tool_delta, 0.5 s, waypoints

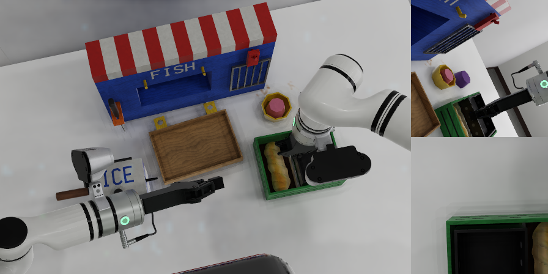R 172 987 308, 0 100 2, -98 1 -20, 3. L 20 859 217, 89 31 34, 41 -86 -31, 0. Camera 1032, 0 95 33, 100 0 0

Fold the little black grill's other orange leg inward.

R502500512500501500497 L500500500501499500500
